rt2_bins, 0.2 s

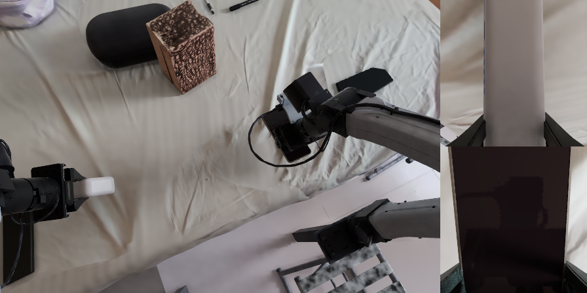R 284 -229 65, 20 4 -98, 1 -100 -3, 73. L 343 292 154, 16 -26 -95, 94 -26 23, 38. Camera 119 56 708, 32 -14 -94, -41 -91 0

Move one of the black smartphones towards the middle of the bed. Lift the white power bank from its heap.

0 125 151 128 128 128 131 171 128 129 128 129 129 128 255
